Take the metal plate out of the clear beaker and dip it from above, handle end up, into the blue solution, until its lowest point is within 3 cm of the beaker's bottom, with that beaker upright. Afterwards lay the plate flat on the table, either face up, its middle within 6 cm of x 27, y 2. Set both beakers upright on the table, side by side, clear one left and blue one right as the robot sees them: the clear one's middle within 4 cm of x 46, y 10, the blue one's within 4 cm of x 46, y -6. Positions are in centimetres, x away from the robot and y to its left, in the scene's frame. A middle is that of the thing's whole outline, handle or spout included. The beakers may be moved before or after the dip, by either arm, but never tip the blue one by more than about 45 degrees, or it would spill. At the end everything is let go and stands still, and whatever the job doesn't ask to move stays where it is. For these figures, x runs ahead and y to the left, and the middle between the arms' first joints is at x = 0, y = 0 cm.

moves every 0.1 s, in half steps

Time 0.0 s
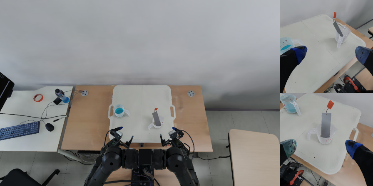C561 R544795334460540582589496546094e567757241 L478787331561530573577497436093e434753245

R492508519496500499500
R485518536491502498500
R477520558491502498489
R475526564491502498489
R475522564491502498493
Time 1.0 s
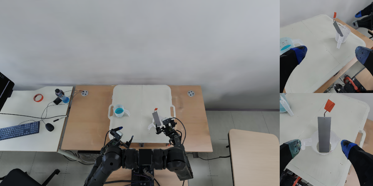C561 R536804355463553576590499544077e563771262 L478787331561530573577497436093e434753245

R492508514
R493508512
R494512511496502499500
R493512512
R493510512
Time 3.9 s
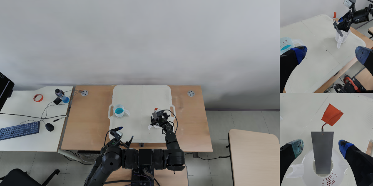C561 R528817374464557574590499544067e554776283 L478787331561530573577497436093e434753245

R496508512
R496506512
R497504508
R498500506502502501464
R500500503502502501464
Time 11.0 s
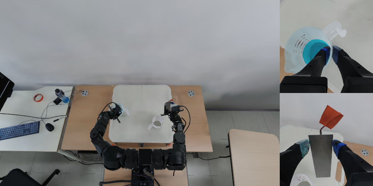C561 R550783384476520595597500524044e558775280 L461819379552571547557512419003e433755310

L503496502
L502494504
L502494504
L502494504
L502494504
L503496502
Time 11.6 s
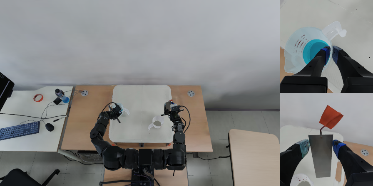C561 R550783384476520595597500524044e558775280 L461818380553570547557512419003e433755310

L500496503
hold
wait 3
L524500501
L549502502499498502497
L573500501498498499497
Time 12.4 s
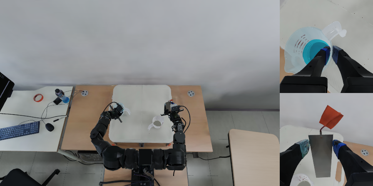C561 R550783384476520595597500524044e558775280 L465819380550572548558513420003e434755310

L588500500
L588500500501500496497
L584500502
L584500499501498498497
L584500499
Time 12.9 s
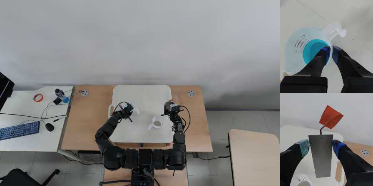C561 R550783384476520595597500524044e558775280 L484819381550571550560513421003e440759311

L558500497
L558500500500500497497
L562502502500496500498
L583500501
L561498499
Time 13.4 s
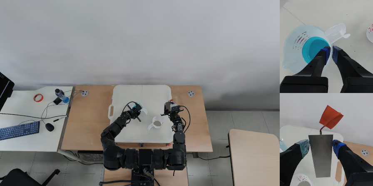C561 R550783384476520595597500524044e558775280 L501818381551570550561512422003e449761313

L552500502500498500498
L553506503
L576504500
L563498501
L544508502500500503498
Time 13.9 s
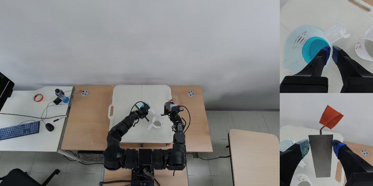C561 R550783384476520595597500524044e558775280 L514818382551570551562511422003e459762316

L532520505
L537520501499498502498
L538512499
L524508501
L510514500
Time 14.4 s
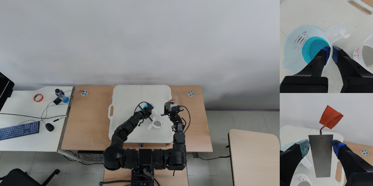C561 R550783384476520595597500524044e558775280 L521822383549570552564511424003e468761317

L504518498
L502520497
L502518497
L504516498
L504516498
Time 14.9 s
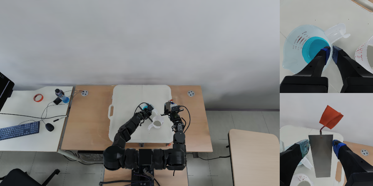C561 R550783384476520595597500524044e558775280 L521826383549570552564512424003e474760317

L501512498
L501508498
L504504498
L504504498
L504504498
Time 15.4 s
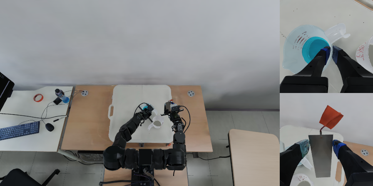C561 R550783384476520595597500524044e558775280 L521826383549570552564512424003e475759318

L504504498
L504504498
L504504498
L501504498
hold
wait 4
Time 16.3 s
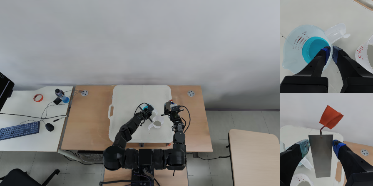C561 R550783384476520595597500524044e558775280 L521827383549570552563512424003e475759318

L500500500500500500540
L500500500500500500540
L498502499500500500530
L497502500500500500510
hold
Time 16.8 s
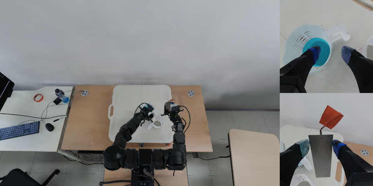C561 R550783384476520595597500524044e558775280 L521826383549570552563512423041e474759317

hold
hold
L496478495
L490456490
L488426473500502497505
L493410457498506496505
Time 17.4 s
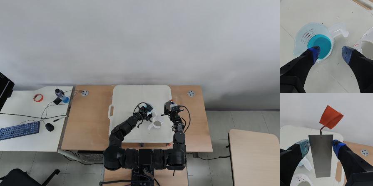C561 R550783384476520595597500524044e558775280 L518819379547572550563512423044e461762316

L500430434495510496507
L500458424494510495505
L502482418491510495500
L498490428491510498505
L498490440493508499505
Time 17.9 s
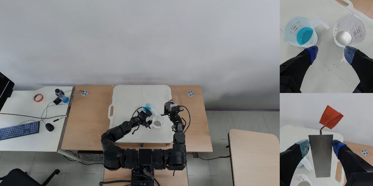C561 R550783384476520595597500524044e558775280 L517811363552574542557506418052e447763310

L498494450493506499500
L500496457493506499500
L499498466
L499498482e495508486
L499500484497502500500
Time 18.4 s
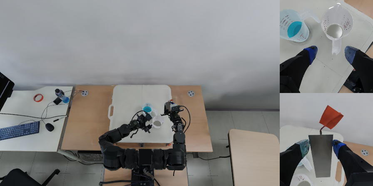C561 R550783384476520595597500524044e558775280 L516811354553576537554502416053e444764307

L499496484
L501492486
L499496484498502499500
L497498485
L497498485497502500500
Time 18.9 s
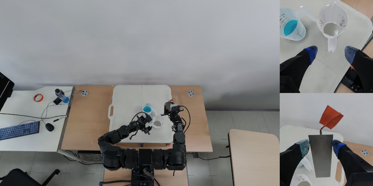C561 R550783384476520595597500524044e558775280 L516810351554577535553501415053e443764306

L499498489
L499498494
hold
hold
hold
hold
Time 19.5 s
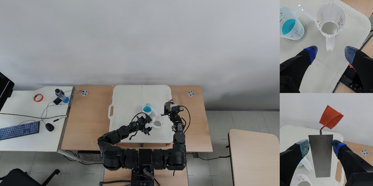C561 R550783384476520595597500524044e558775280 L516810350555577534552500415053e442765305

hold
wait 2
L506520502
L510540503
L515564504
L517572501
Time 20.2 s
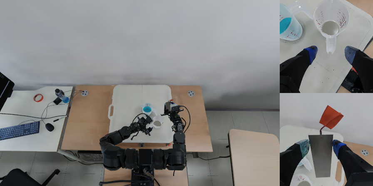C561 R550783384476520595597500524044e558775280 L518818351555576535553501415053e446766305

L510552500
L507540501499500502493
L509536507502500501493
L509526502499502502460
L504512498499502502460
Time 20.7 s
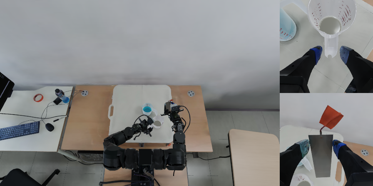C561 R550783384476520595597500524044e558775280 L520826352554577534553500415029e451768305

L500502500500502500465
L502500501500500500477
L503500500500500500477e505506494
L502500501500500500477
L503482500
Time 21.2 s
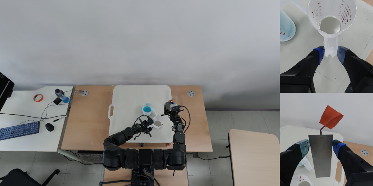C561 R550783384476520595597500524044e558775280 L520826351554577534553500415024e451769305

L500464500
L502452501
L501448508
L504464508
L502482507
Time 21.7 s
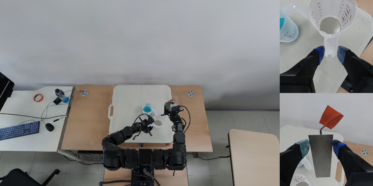C561 R550783384476520595597500524044e558775280 L521819351554577533552500415024e449767305

L499494504
L499494504
L499494504
L502494504
L500496503
hold
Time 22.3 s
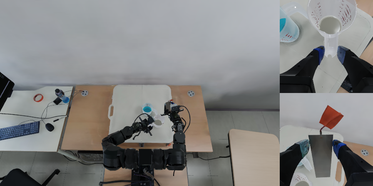C561 R550783384476520595597500524044e558775280 L521818351554577533553500415024e448767305

hold
hold
hold
L476500499502496501490
L453502499502492501490
L431504497500488500490
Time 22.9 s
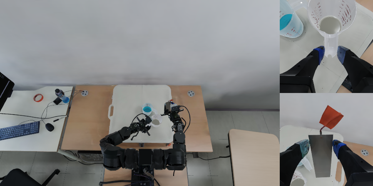C561 R550783384476520595597500524044e558775280 L515818351552577536556501417024e444767303

L425502495498488499490
L428500495500488500490
L429500500500486500490
L430502502498486499490
L424502504500486500490
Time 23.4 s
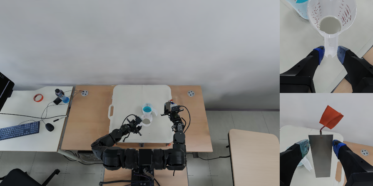C561 R550783384476520595597500524044e558775280 L496818352548577542565501424024e433763297

L428502518500484500490
L434502530498484499490
L437502539498484499490
L441502553499484502490
L450502565502484501490e513506513
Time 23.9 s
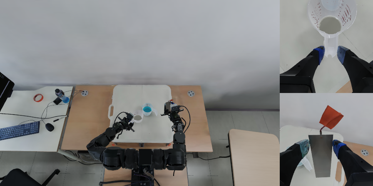C561 R550783384476520595597500524044e558775280 L481818360542577548575500433024e429760296

L459500569503484500490e520510520
L468502571500484500490
L471502574499486502490
L477498576498486499490
L483500548498490499490
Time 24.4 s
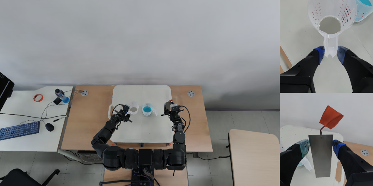C561 R550783384476520595597500524044e558775280 L474818377536577553582501443024e435761303

L486510537500492500490
L489518534501494498490
L489520534500494500490
L488514529499494502490
L495510519
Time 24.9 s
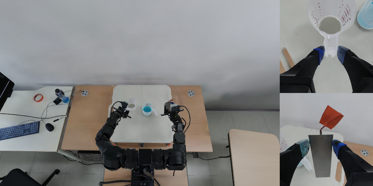C561 R550783384476520595597500524044e558775280 L471821385533577555585501448024e441761309

L498514509
L500518503
L500520497
L501518498
L502516501
